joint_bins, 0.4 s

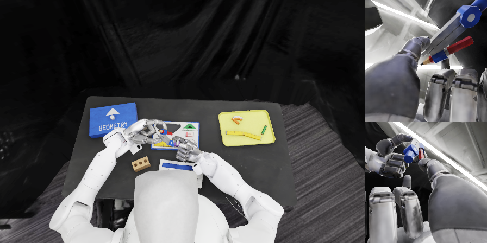R joints 31 -30 31 78 -8 39 13, 402 -8 245, -15 54 83, -54 -75 39, 28, tips -45 -78 198, -43 -112 198, -22 -77 99, -3 -78 93, 16 -85 82. L joints 31 -41 58 97 -63 26 26, 405 51 346, -37 -92 8, 92 -36 13, 36, tips -50 71 198, -51 117 198, -28 75 100, -8 77 94, 9 86 86. Camera 78 -28 1154, 43 -1 -90, -1 -100 0

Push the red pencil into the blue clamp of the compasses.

124 126 128 133 135 124 126 82 128 128 128 128 128 128 128 128 128 128 128 128 128 128 128 118 136 141 132 126 127 122 80 128 128 128 128 128 128 128 128 128 128 128 128 128 128 128
